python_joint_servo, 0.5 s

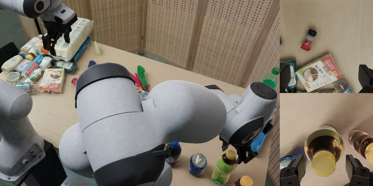R joints -8 -28 -40 -159 -25 135 -45, 258 -507 185, 1 -1 -100, -46 -89 0, 52. L joints 1 -41 0 -154 1 113 44, 329 258 310, 1 1 -100, -100 -2 -1, 85. Camera -305 -441 1023, 59 31 -75, 47 -89 0
right.servo_j([-0.139, -0.484, -0.696, -2.782, -0.435, 2.364, -0.779])
right.gripper.move(0.052)
left.servo_j([0.016, -0.721, 0.006, -2.693, 0.015, 1.981, 0.773])
left.gripper.move(0.085)

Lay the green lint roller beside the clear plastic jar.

right.servo_j([-0.142, -0.484, -0.691, -2.785, -0.437, 2.352, -0.767])
right.gripper.move(0.058)
